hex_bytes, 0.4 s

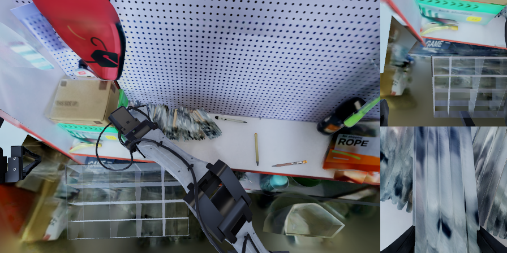R -157 632 321, -9 84 54, 96 -7 26, 49. L -396 408 138, -1 89 45, 100 -1 5, 98. Camera 706, 0 88 48, 100 0 0

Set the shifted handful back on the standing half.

7DB79B86472481F921E9C800800800800800800000
